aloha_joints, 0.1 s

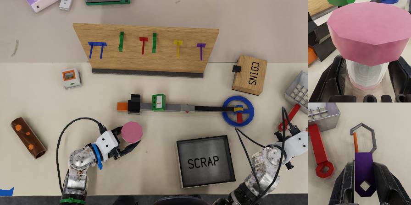R joints -17 1 -44 -30 15 66 -37, 233 -368 41, 39 -72 -57, -88 -47 -1, 22. L joints 0 29 -3 0 -13 -2 -53, 257 94 32, 49 -82 -29, -86 -51 -2, 46. Camera 72 33 959, 29 0 -96, 0 -100 0
[-0.008, 0.504, -0.061, -0.007, -0.234, -0.028, -0.933, 0.56, -0.294, 0.010, -0.766, -0.528, 0.268, 1.147, -0.650, 0.27]

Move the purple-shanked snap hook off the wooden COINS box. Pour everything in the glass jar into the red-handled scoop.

[-0.009, 0.491, -0.063, 0.037, -0.233, -0.067, -0.939, 0.01, -0.288, 0.008, -0.760, -0.537, 0.271, 1.156, -0.644, 0.00]
